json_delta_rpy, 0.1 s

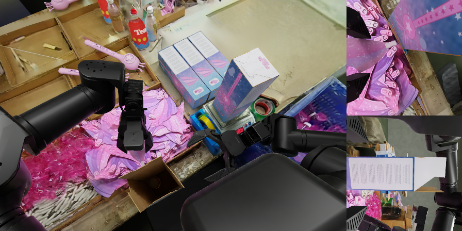R 176 -19 226, 1 100 1, 100 -1 0, 108. L 320 120 146, -28 24 -93, 42 90 10, 64. Camera 156 53 780, 32 -17 -93, -46 -89 0

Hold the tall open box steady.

{"left": {"position": {"x": 0.9, "y": 0.7, "z": 0.9}, "rotation": {"roll": 0.0, "pitch": 0.1, "yaw": 0.3}, "grip": 0.22}}
